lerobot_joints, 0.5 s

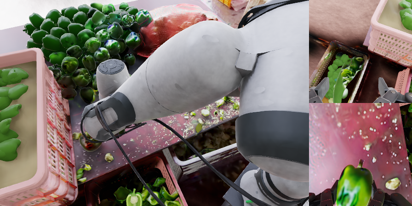R joints 57 29 -32 -125 38 151 122, 529 -157 421, 7 9 -99, -80 61 0, 58. L joints 9 -64 4 -164 -1 128 12, 347 447 754, 48 1 -88, -1 -100 -2, 89. Camera 155 -11 1138, 41 -40 -82, -69 -73 1
{"right_j1.pos": 56.7, "right_j2.pos": 28.7, "right_j3.pos": -32.1, "right_j4.pos": -125.3, "right_j5.pos": 38.4, "right_j6.pos": 151.2, "right_j7.pos": 121.6, "right_grip.pos": 65, "left_j1.pos": 8.6, "left_j2.pos": -64.4, "left_j3.pos": 3.8, "left_j4.pos": -164.1, "left_j5.pos": -1.1, "left_j6.pos": 128.1, "left_j7.pos": 11.7, "left_grip.pos": 100}

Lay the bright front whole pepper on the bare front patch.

{"right_j1.pos": 54.8, "right_j2.pos": 27.8, "right_j3.pos": -27.7, "right_j4.pos": -129.3, "right_j5.pos": 43.3, "right_j6.pos": 156.4, "right_j7.pos": 115.3, "right_grip.pos": 21, "left_j1.pos": 8.6, "left_j2.pos": -64.4, "left_j3.pos": 3.8, "left_j4.pos": -164.1, "left_j5.pos": -1.1, "left_j6.pos": 128.1, "left_j7.pos": 11.7, "left_grip.pos": 100}
